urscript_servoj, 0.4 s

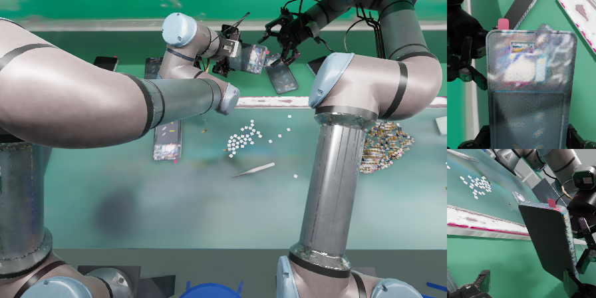R joints 78 -21 30 -42 -44 -26, 736 -130 97, -42 82 -38, 42 55 72, 88. L joints 59 -50 96 -176 -100 -100, 723 -33 106, 46 -48 -75, -75 24 -62, 87. Camera 73 0 780, 42 1 -91, 1 -100 -1
servoj([1.3584, -0.3690, 0.5241, -0.7293, -0.7708, -0.4522]) # right
rq_move(0) # right
servoj([1.0212, -0.8798, 1.6731, -3.0708, -1.7506, -1.7474]) # left
rq_move(3) # left

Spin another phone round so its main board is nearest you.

servoj([1.3872, -0.5124, 0.7204, -1.1290, -0.9799, -0.3742]) # right
servoj([1.0508, -0.8494, 1.5234, -2.7314, -1.7489, -1.3127]) # left
rq_move(52) # left
